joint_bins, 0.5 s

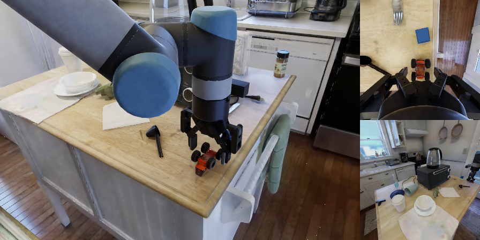R joints -238 -69 114 -135 -90 -52, 395 -379 46, 0 0 -100, -11 -99 0, 76. Camera 10 -547 411, 71 44 -55, 51 -86 -4

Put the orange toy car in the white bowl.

128 130 128 126 128 128 228
